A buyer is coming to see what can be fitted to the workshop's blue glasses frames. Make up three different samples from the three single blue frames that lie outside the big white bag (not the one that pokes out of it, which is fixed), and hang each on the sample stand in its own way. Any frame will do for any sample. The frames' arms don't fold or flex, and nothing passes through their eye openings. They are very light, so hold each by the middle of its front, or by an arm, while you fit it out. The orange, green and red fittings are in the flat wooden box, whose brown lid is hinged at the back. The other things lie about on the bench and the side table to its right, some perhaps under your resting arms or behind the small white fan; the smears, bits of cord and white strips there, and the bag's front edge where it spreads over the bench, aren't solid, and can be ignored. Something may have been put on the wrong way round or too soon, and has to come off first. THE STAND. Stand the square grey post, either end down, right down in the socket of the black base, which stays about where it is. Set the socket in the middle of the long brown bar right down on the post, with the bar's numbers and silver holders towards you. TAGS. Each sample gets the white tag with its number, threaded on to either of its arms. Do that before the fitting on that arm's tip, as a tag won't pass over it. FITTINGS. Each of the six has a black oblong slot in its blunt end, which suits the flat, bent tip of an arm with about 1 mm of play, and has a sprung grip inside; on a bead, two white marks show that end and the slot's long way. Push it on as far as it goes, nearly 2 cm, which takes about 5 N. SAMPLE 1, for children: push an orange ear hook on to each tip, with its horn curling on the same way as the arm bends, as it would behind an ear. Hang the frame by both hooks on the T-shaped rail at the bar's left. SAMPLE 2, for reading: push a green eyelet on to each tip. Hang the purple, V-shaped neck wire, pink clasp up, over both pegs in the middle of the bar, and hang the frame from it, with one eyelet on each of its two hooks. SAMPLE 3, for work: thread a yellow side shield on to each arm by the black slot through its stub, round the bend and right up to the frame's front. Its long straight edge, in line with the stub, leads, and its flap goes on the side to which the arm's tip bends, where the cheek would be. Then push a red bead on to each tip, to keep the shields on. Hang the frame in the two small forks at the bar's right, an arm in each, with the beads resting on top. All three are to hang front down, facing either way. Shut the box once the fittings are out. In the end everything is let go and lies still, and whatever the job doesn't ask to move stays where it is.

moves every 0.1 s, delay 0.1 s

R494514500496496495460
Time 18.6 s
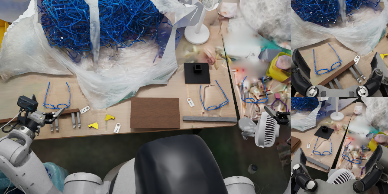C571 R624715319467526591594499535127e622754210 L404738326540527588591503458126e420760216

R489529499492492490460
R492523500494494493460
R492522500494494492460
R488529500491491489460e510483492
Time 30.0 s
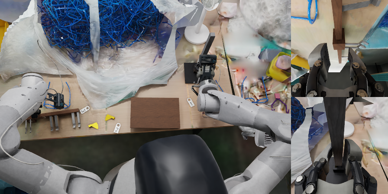C571 R568753385501519598600500499021e622701281 L375767319466594490517495402037e401656266

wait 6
R500503499
R500507499
R500507499
R500507499e493489506
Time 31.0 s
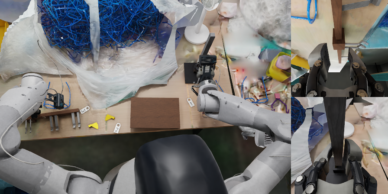C571 R568753385501518598600500499021e621702282 L375767319466594490517495402037e401656266

R500507499e490486507
R500504500
R501504500
R501505500
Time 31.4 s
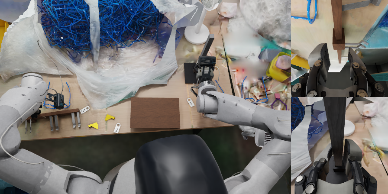C571 R568755385501518598600500499021e619699284 L375767319466594490517495402037e401656266

R501508499e490490507
R500509499e488487508
R500503500
R501502500
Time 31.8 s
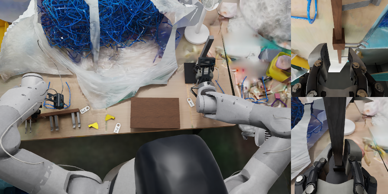C571 R568757385501518598600501499021e616696286 L375767319466594490517495402037e401656266

hold
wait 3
R500507499
R500512499
R500511499
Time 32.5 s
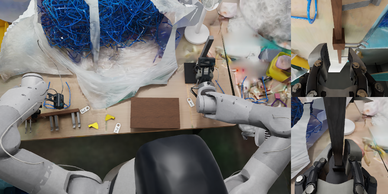C571 R568758385501518598600500499021e615696286 L375767319466594490517495402037e401656266

R500510499e489494507
R499509499e487492508
R499508499
R500507500
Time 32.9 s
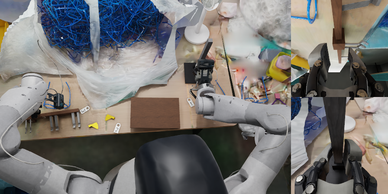C571 R568762385501518598600501499021e612695288 L375767319466594490517495402037e401656266

R500507499
R500507499e491496505
R500507499e489494506
R500505500
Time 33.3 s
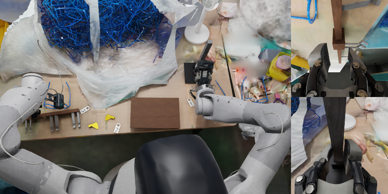C571 R568765385501518598600501499021e610695290 L375767319466594490517495402037e401656266

R500503500
hold
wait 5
R500500499500499500529 L501515500501501500500
R500500499500499500529 L502530499502501501500
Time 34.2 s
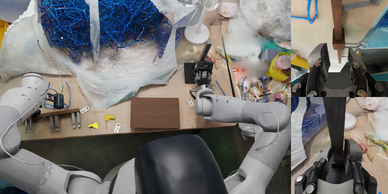C571 R568766385500518598600500499023e609695291 L375768320466593491517496401037e401657267

R500500499500500500524 L503524496
R500498488500500500506e498491499 L503518496e506504512
R500496478e501488497 L501516500e507504513
R498497477 L499516498
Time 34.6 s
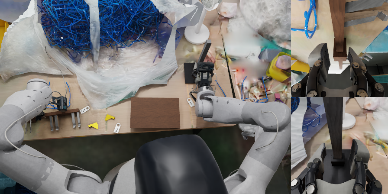C571 R568765382500518598600501499049e609694290 L375777319465594492516498401037e402660270

R500498487 L499510498
R501499490 L501507500
R501498489 L501506501
R501499488e499493499 L501507500
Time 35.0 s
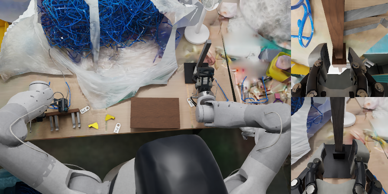C571 R568764376500518598600500500049e610691289 L375781319465593492516497401037e402662273

R501499490e497492500 L501506500e506500507
R499498493 L501505500e507499507
R499499494 L499503499
R500499494 L499504499
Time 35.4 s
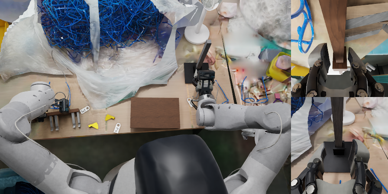C571 R568764373500518598600500500049e610689288 L375783319465593492516497401037e404662275

R501499493 L500504500
R501499493 L501504500
R501499496 L501502500
R501500498e496496501
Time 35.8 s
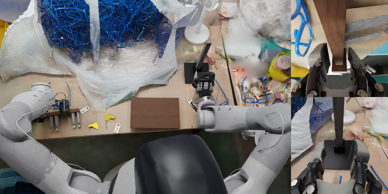C571 R568763370500518598600500500049e610689288 L375784319465593492516497401037e404663276

Re496496502
hold
hold
hold
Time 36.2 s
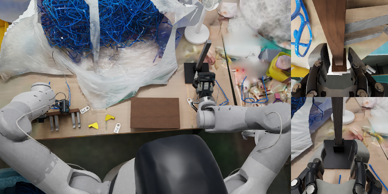C571 R568764370500518598600500500049e609688288 L375784319465593492516497401037e404663276

L500500500500500500463
L500500500500500500463
L500500500500500500477
L500500500500500500483
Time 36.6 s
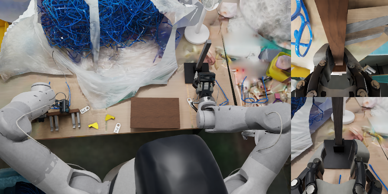C571 R568763370500518598600500500049e609688288 L375784319465593492516497401017e404663276

L500500500500500500483
L500500500500500500483
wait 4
L500492500
L500483500
L500469501
L500461502
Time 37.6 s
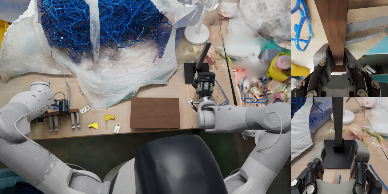C571 R568763370500518598600500500049e610688288 L375780318465593491516496401017e404660274

L499456504
L499454503
L499471503e511482491
L499489503e508492499
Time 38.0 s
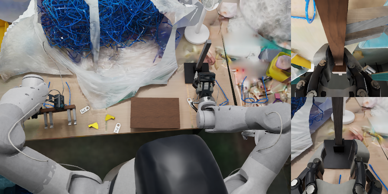C571 R568763370500518598600500500049e610688288 L375765318466593491516496401017e406652268

L498498500
hold
hold
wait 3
R490498494499497504511 L514496504501497499490
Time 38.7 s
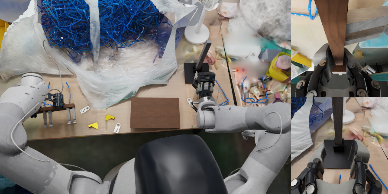C571 R568763370500518598600500500049e610688288 L375764319466593491516497401017e407651267

R481496487497495509511 L528493508502494498490
R477494484497494510507 L536493511502495498490
R484494490498496506500 L522496506501497499490
R484495490498496507500 L522496505501497498490
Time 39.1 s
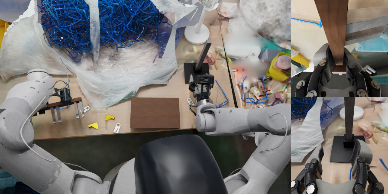C571 R562763366493521597599510505059e611686287 L384761322468594491524499403018e413648270

R480494488498494510500 L529495506502494497490
R476493485497493510500 L536494510502494497490e525491509
R485495490498496506500 L522496506501497499490e518494507
R484494490498496507500 L521496506501497500490
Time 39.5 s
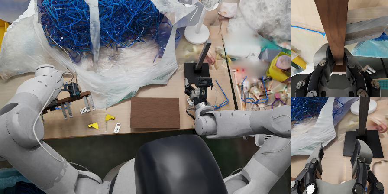C571 R554762361483524595597522512060e613685285 L396759324473596491532500405018e420645272

R480494487497495509500 L529495506502494498490
R476492485497494510500 L536494509502495497490
R484494490499496507500 L522496506501497498490
R484494490499496507500 L522495507501497499490
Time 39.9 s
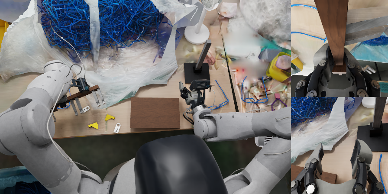C571 R546760355472526593592534518060e614684283 L408757327477597492539502408018e428643274

R479494487497494509500 L529494508502494498490e508498502
R476494484497493510500 L535493510503495497490e508498501
R485495490499496507500 L523496507502497498490
R485496490498496507500 L523495507502497499490
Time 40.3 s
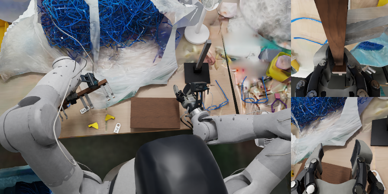C571 R538758350463525589586546523060e616685282 L419755330480598492546502411018e432642275

R479495486497495509500 L530493509502494498490
R476494484497494510500 L536492511502494497490e510499502
R484496489498496507500 L521495508502497498490e501500501
R485496490498496507500 L523497506502497497490
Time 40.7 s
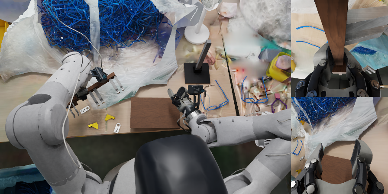C571 R530756344454524585578556527060e616686283 L430752334483598494552504415018e437641276

R479495486497494509500 L530495507502494497490
R476495484496493510500 L536493510502494497490
R485496490498496507500 L523495507501497499490
R485496490498496507500 L522496507502497499490
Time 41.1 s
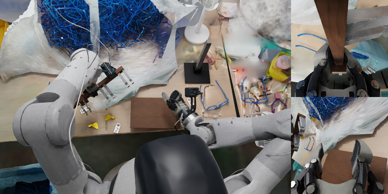C571 R523754339445521580569566530060e616688283 L441750337487599495559503419018e441641277

R480495486497495509500 L530495508502494497490e504502503
R476494483497494510500 L536493510502494497490e505502504
R484496489498495507500 L524496507502496497490
R484496489498495507500 L524496507502496498490
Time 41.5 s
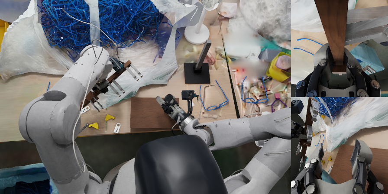C571 R515753334437518576558575531060e615690285 L452748340491600497565504424018e444641278

R480495487497495509500e488499509 L530495508502494497490
R476494484497494510500e484499512 L537493510503495497490
R485498490498496505500 L523496506501497498490
R485498490498496506500 L524496506501497498490
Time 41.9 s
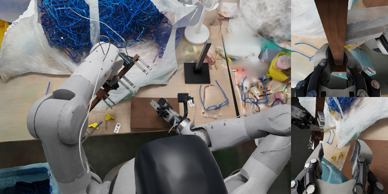C571 R508751328430513570547583532060e611691288 L464746343494600499571503430018e448641279

R479495486497494509500 L530495508502494497490
R477495485497494510500e483501511 L535493510503494497490e506504505
R484496490498496507500e481495510 L523495507502496498490e502504505
R488499492499497504500 L521497505501497497490
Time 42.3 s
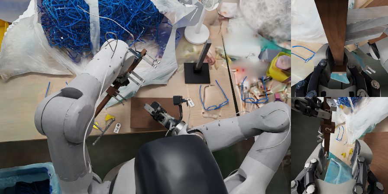C571 R500749323423506564534589531060e607692291 L474744346497600501576503436018e451643281

R489498494499497504500 L519497505501497498490
R489497493498497505500 L519497505501497498490
R490497494499497504500e483493507 L515497504501497498490
R492498495499498503500e480489507 L511498503
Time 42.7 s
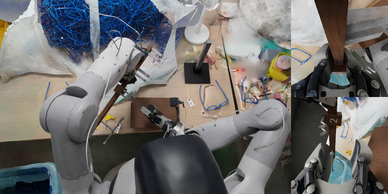C571 R496748320421504561528591530060e604693293 L481743348499600502579502439018e453644282

R495499497500499502500 L509498502
R496499498500499502500 L508498502500499499490
R496500498e487494503 L508498502501498499490
R495499498500499502500e484491504 L507499502
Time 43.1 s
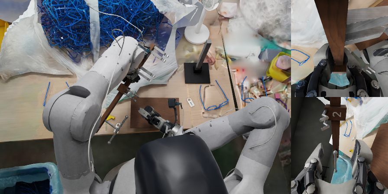C571 R493748318419501559523593529060e598690295 L485742349500600503581502441018e455644282

R496499498 L507499502
R497499499500499501500 L507498502500499499490
R498499499 L505499501
Re491494501 L503500501
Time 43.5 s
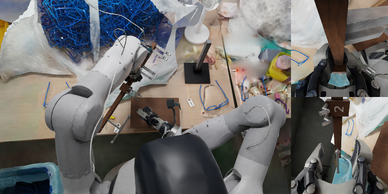C571 R492747317419500558521593529060e594688296 L487741349500600503581502442018e456644282

Re491493501
hold
hold
hold
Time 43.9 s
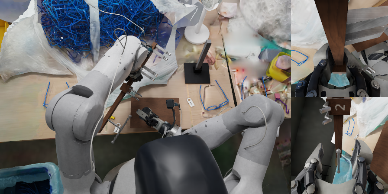C571 R491747317418500558520593529060e592687296 L487742349501600503581502442018e456645283

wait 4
R488500509
R476499518500500501500
R475497515
R476498515501499502500e474499505
R476499515e471497505
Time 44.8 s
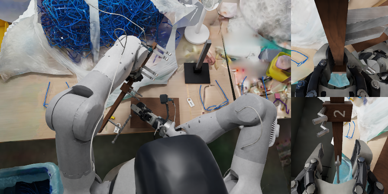C571 R484747323419499558520594529060e586688298 L487742349501600503581501442018e456645283

R478498514
R485497509501500501500
R487498507
R488500506e483497501
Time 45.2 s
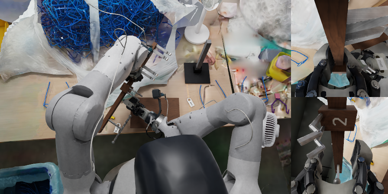C571 R477747328419498558519593530060e578687299 L487742349501600503581501442018e456645283

R489499506e483494500
R493499504
R495500503
R495500503
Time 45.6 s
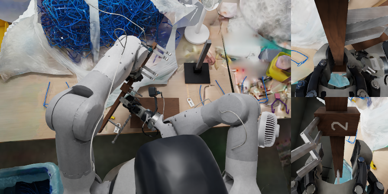C571 R473747331419498558519593530060e573686299 L487742349501600503581501442018e456645283

R494500503
R494499502e491498499
R494499502e490497499
R494499502
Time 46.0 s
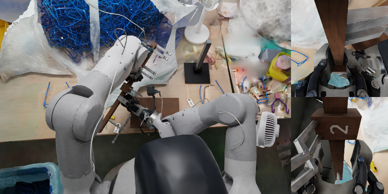C571 R471747332419498558518594530060e572686299 L487742349501600503581501442018e456645283

R497500502
hold
hold
hold
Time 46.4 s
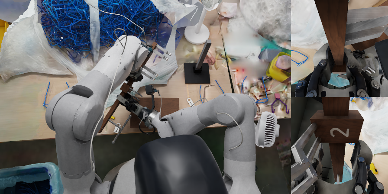C571 R470747333419497558519593530060e570686299 L487742349501600503581501442018e456645283

hold
R499500499500499500460
R499500499500500501460
R500500500500500501460
R500500500500500500470
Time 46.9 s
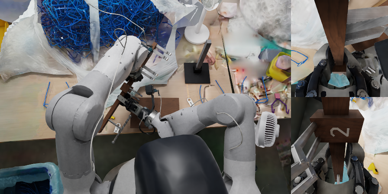C571 R470747333419497558518594530031e570686299 L487742349501600503581501442018e456645283

R500500500500500500470
R500500500500500500470
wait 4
L500499500500500500528
L500499500500500500528
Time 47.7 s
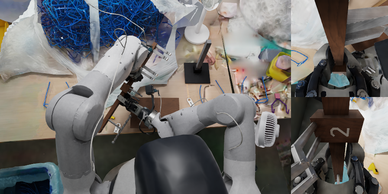C571 R470747333418497558518594530031e570686299 L487742349501600503581501442018e456645283

L499486499500500500522
L499473497500500500505
L496465499502501499500
L492465497503503499500
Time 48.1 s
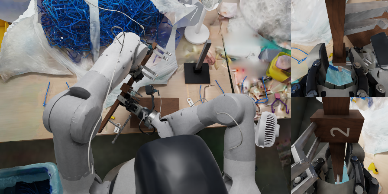C571 R470747333419497558518594530031e570686299 L487737349501600503582501442043e455643281

R515500499500502500490 L482480494505506500500
R530501498499505500490 L475494492507509500500
R538502499499507500490 L470501489506509499500e470489481
R523501499500504500490 L481500492503505499500e477494489
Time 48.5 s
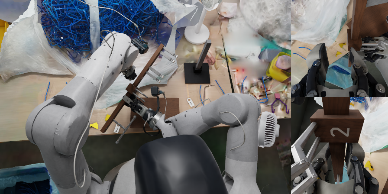C571 R478747332421497562519594529031e574685299 L480728347503599512575506434043e448637273

R523501499499505500490 L485502492503506499500
R532500499499506500490 L482504492506509500500
R538502500499507500490 L477505489506509499500
R524501500499505500490e522504498 L485504491503506499500
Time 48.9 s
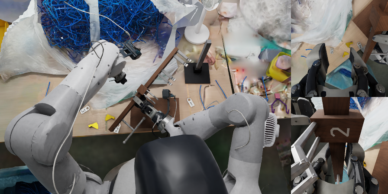C571 R487747332425498567521594527031e579684298 L474728346506598518569509428043e440635268

R524500501499505500490e525506497 L487504491503506499500
R531498501499507501490 L485505492506509499500
R538499502499509500490 L481506489506509499500
R523499501499505500490 L488505491503505500500
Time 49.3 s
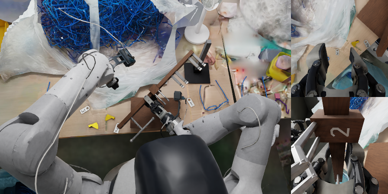C571 R501747332433498574523594523031e590685296 L466730343510596526559515420043e432634262

R523498502499505500490e525506493 L490505491503505499500
R531497503499508500490e533508490 L488505492506509499500e475504487
R537497504499510501490 L484507489506509499500
R522499501500505501490 L491505492504505499500
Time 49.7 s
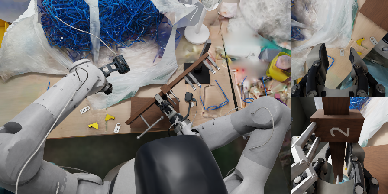C571 R513747334441499580526595520031e600686293 L461732340514594532549521416043e424634257

R523497503500506501490 L492505492504505499500
R531495505499508501490e531506484 L490506491506508499500
R538495506499510501490e538508479 L487508489506509498500
R524496504499506501490 L492506492503505499500
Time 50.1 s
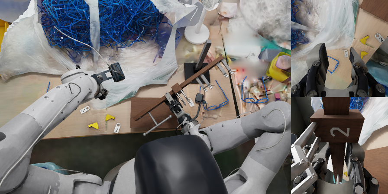C571 R524746335449500586527595516031e608687288 L458734337519590538540528413043e416637252

R522495505500506501490 L493506492503505499500
R530492507500508501490 L492506491506509499500
R536492509499510502490e531507475 L490508489506509498500
R522494506500506501490e525511480 L494506492503505499500
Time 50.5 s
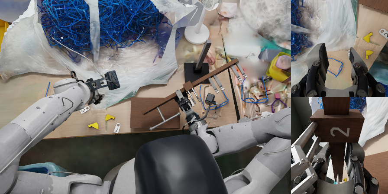C571 R535744338458500591527595513031e617687282 L454736334525587542531534411043e409640247

R522493508500507502490 L496506492503505499500e482513490
R526489511500508503490 L495507492506509499500e477517487
R533487514500510503490 L495509490506509497500
R520491508500506502490e516507481 L496506492504505498500
